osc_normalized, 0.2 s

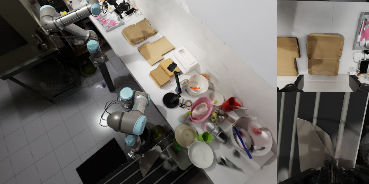R -160 -789 44, 6 -50 -86, -16 85 -50, 9. L 368 366 550, 44 0 -90, -1 100 -1, 88. Camera -171 -739 1518, 21 31 -93, 83 -56 0

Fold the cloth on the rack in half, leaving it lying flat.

[-0.003, -0.001, 0.001, 0.000, 0.000, 0.000, 1.00, 0.000, 0.000, 0.000, 0.000, 0.000, 0.000, -1.00]
